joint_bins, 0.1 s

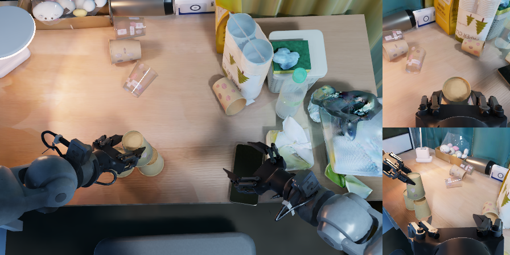R joints 21 -4 -90 131 64 -10 0, 384 -167 228, 56 56 -61, 71 -71 0, 84. L joints -28 -35 95 -118 -97 12 -24, 441 73 172, 48 -47 -74, -59 -80 13, 57. Camera 111 -51 1336, 30 -1 -95, -4 -100 0

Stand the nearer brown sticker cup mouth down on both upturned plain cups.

128 128 128 128 128 128 128 240 128 129 129 127 133 127 128 144
